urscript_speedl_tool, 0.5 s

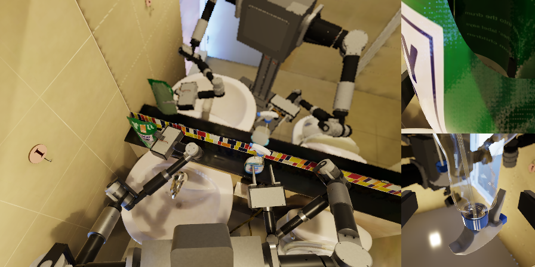R 261 993 373, -7 -21 97, -100 -1 -7, 69. L -265 1019 558, -84 26 47, 49 0 87, 54. Camera 1153, -1 87 49, 100 1 0

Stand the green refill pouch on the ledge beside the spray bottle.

speedl(in_tool([0.000, 0.000, 0.000, 0.00, 0.00, 0.00]), a=5) # right
rq_move(45) # right
speedl(in_tool([0.017, -0.002, -0.004, 0.00, 0.00, 0.00]), a=5) # left
rq_move(92) # left
